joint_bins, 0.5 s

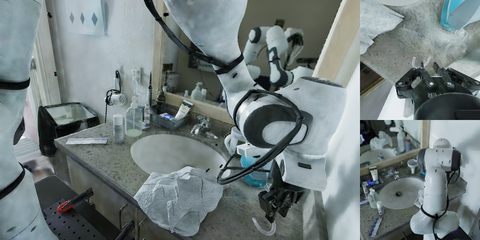R joints -28 19 -21 -124 14 148 67, 391 -447 34, 9 -7 -99, 79 -60 11, 37. Camera -35 -369 403, 80 45 -39, 53 -84 11

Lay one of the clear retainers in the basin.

134 116 123 115 113 114 145 109
